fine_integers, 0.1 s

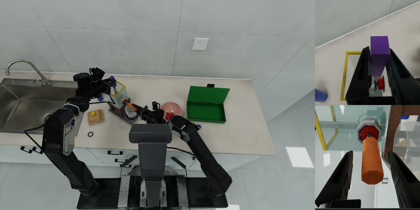R 406 119 137, 57 82 5, 3 4 -100, 41. L 467 221 313, 78 -52 -35, -55 -84 1, 18. Camera -95 -14 981, 52 -1 -85, 0 -100 1
40586,11947,13685,-14683,4574,-4840,4148,46710,22096,31304,22412,-6609,15570,1802

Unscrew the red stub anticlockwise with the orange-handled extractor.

40655,12735,13689,-14504,4473,-4813,4054,46713,22096,31311,22397,-6615,15596,0
